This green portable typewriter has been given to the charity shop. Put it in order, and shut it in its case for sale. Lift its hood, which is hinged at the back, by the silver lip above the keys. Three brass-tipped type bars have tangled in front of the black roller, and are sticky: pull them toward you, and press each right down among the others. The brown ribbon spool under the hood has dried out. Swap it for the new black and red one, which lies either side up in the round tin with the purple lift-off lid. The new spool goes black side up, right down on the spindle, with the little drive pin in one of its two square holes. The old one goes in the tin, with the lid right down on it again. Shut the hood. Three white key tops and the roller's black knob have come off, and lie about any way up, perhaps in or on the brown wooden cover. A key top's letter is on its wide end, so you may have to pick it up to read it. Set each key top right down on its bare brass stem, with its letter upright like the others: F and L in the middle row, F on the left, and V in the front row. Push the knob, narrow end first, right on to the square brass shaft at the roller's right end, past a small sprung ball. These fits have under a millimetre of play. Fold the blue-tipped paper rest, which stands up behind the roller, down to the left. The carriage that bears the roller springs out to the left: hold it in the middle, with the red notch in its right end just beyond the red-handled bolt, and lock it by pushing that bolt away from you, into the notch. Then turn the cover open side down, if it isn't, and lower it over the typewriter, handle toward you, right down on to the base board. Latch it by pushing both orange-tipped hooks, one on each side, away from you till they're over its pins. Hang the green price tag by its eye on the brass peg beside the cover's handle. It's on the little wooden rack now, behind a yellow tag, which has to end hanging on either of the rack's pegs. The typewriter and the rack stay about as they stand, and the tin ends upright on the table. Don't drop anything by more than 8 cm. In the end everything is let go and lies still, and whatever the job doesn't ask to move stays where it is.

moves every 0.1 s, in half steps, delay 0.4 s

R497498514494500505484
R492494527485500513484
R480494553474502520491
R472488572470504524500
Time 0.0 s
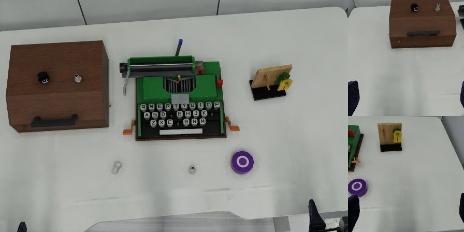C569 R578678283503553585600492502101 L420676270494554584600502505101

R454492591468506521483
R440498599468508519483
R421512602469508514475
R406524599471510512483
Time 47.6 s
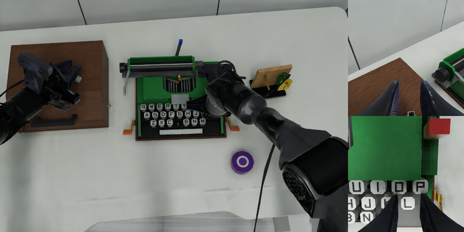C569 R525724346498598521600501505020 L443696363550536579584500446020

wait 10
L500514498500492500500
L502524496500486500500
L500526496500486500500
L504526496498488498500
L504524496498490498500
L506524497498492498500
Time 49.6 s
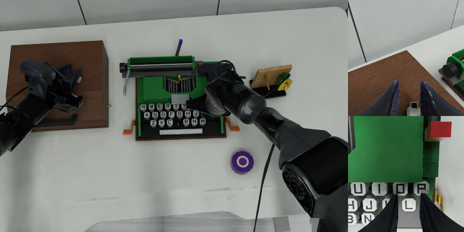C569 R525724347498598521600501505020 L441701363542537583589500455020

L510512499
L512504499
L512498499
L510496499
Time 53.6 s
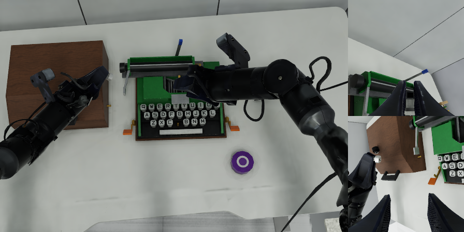C569 R502676339423559525558581491036 L462684354555517582555419480008

R492470497503504516500 L542442479482488430493
R494478498503504512500 L542442479482488430493
R496486498503502508500 L536448481483490436493
R498492498 L532450483487492443493
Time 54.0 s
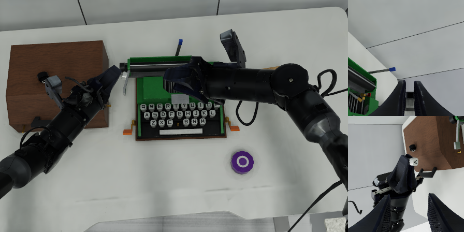C569 R497664338413540528538592489036 L470677351555507583522403493008

R500494498 L521458488491494457493
R500494498 L515462491495494467493
R500494498 L508466495498496478493
R500496498 L506466497499498482493
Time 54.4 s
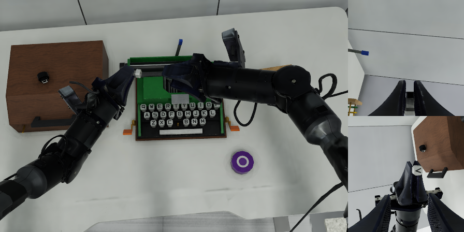C569 R497662338411535529533594489036 L478671348550498587487401505008

R500496498 L504468498503498488493
L504470500505500490493
L502470500506500495493
L502470500506500495493
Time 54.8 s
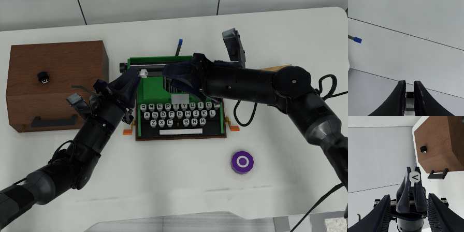C569 R497661339411534530532594489036 L480669346547496588472405511008

L502472500506500495493
L502476500504500496493
L502484500
L500494500
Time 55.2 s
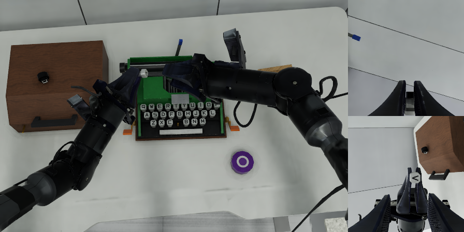C569 R497661339411533531532594490036 L480669346546495589469406511008

hold
hold
hold
hold
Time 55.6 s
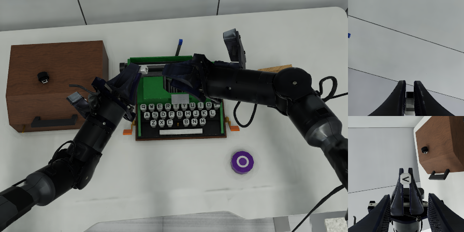C569 R497661338411533531532594490036 L481665346546492588467406509008

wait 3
R496500502490506499500
R494500503480512498500
R487500507466520499500
R485498511458526501500
R483496513452530500500
R483500515448532500500
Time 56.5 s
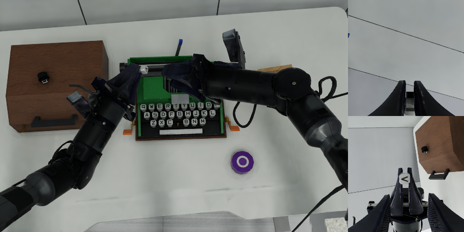C569 R496661338411534531532594487036 L481665346546492588467406509008

R483502515446532500500
R483508517444532499500
R485510515450530498500
R487510513456526498500
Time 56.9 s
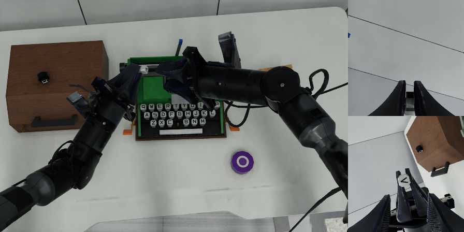C569 R493661338415542533529588462036 L481665346546492588467406509008

R489510507466518499500
R492510505474512498500
R494510503482508499500
R496508504486506497500
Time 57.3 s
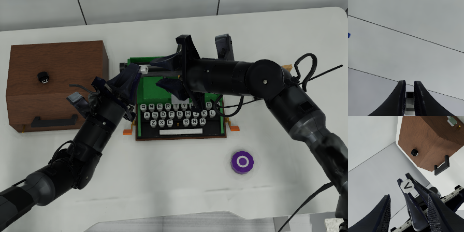C569 R491661340421551534520574435036 L481665346546492588467406509008

R498508504490504497500
R498506504494502498500
R498506504
R498506504
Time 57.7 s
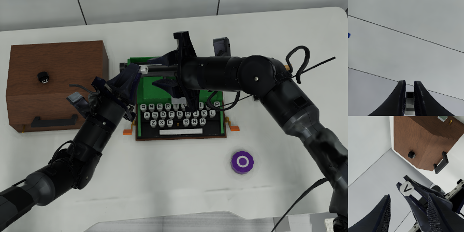C569 R489661340424556533515565425036 L481665346546492588467406509008

R498506504
R500506504
R500504502
hold
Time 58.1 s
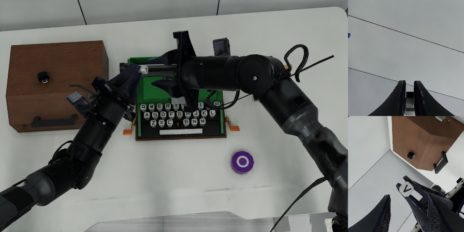C569 R489661340424557533514563423036 L481665346546492588467406509008

hold
hold
R492504505
R485506509
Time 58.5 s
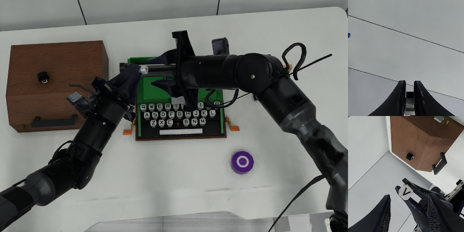C569 R489662341425558532514562423036 L481665346546492588467406509008

R481508510
R483506511
R489502511
R489502511
R489504511
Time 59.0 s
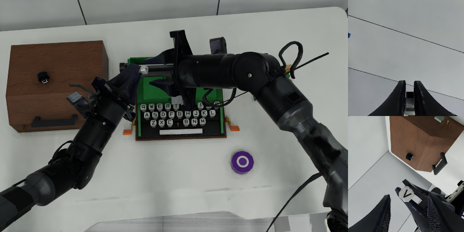C569 R488663341425558532515561423036 L481665346546492588467406509008

R487504511
R489502511
R493500509
R495496508
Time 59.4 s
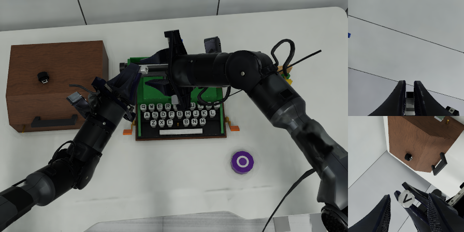C569 R486664342425559531516561422036 L481665346546492588467406509008

R498496506504502502492
R500496506504502502492
R500496506504502502485
R500496504502502502485
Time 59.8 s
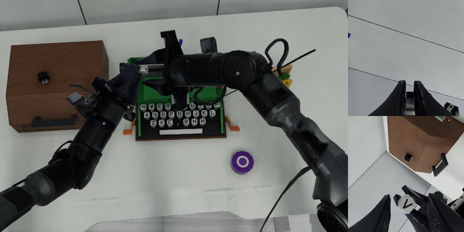C569 R484665343425559531516561422036 L481665346546492588467406509008

R500498502502500502486
R500500500502500500489
R500500502502500500490
R500498500500500500494
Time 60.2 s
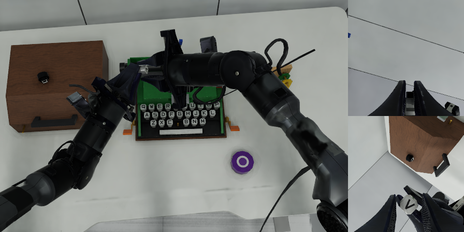C569 R484665343425558532515561423021 L481665346546492588467406509008

R500500500500500500494
R500500500500500500493
hold
hold
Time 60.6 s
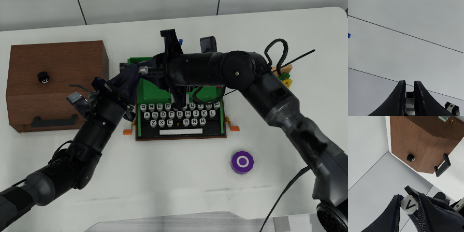C569 R484665343425558532515562423016 L480665346546492589467406509008

hold
L502500500500500500514
L502500500500500500514
L502500500500500500511
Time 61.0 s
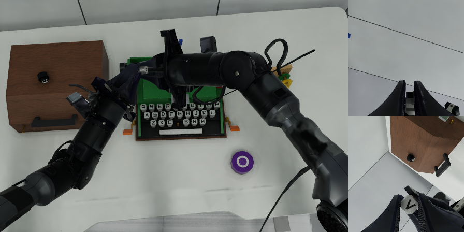C569 R484665343425558532515562423016 L480665346546492589467406509008

hold
hold
hold
hold
hold
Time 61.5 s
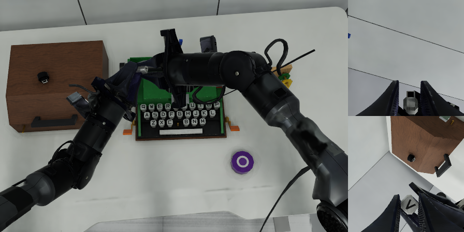C569 R484665344425558532515562423016 L481665346546492589467406509020

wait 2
R516496495500498498490 L483504487
R531490492 L468508471
R531504490509488491490 L454518474497498512516
R529518494515478485490 L447518484498496520516
R521540494524466478490 L442528503493496536508
R519556493526458472490 L438544517488494551500
R519570493529452468490 L434554523483494563500
R519576493531450466490 L432554527482496567500
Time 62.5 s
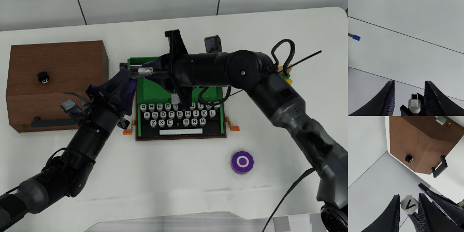C569 R487665343425559531519563425016 L476668342545496589470405511032

R519578493533450465490 L431542529482498567500
R521578494533448463490 L431532530484500569500
R520578496533448463490 L431530529482502569500
R520578496533448463490 L429530528480502569500
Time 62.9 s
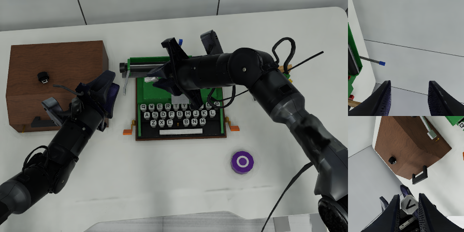C569 R489673342427564524543570442016 L466676345541515590495402519036

R522576496533448463490 L427532528478504568500
R523576494533448463490 L427534528476506568500
R521576494533448463490 L425540528473508566500
R519576493533448465490 L426542526469508566500
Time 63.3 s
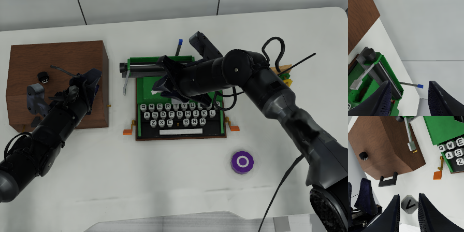C569 R492684341434573517568568471016 L456683349532539587531409529036

R518574497535448465490 L426542526467508563500
R518574501535448465490 L426540524465508561500
R518572501537448465490 L424540524463510561500
R518572501537448465490 L422538524463510561500
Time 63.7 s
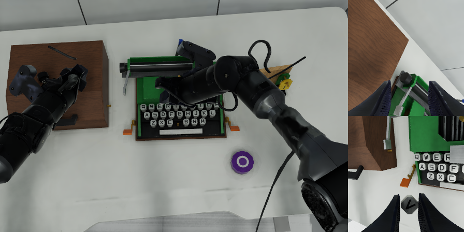C569 R495696340444582513583556504016 L446688354517559579562431538036

R518572501537450465490 L424530524461510561500
R518570503535450467490 L426522522461508559500
R516562503531456470490 L430516520464506553500
R514554503528460474490 L436512517468504548500
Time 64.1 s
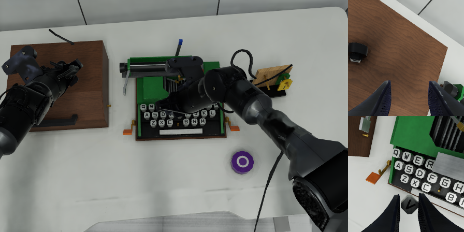C569 R498707340456589514586537537016 L436694358499576565582463544036

R510540503522470480490 L449508512475502536500
R508530505517476485490 L457506509480500528500
R506520504511484489490 L469502506486498519500
R504514502509488493490 L476500504491498513500
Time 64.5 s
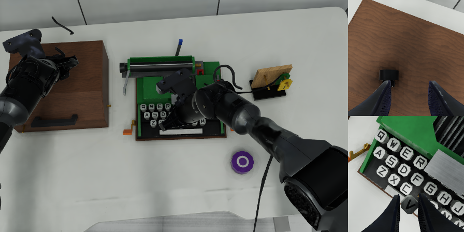C569 R501718339466592520577515563016 L426699362478584549590498543036

R504508502506494495490 L482498503495498508500
R502506500504496496490 L486496503500498506500
R502504502 L488496501
R502504502 L488498501
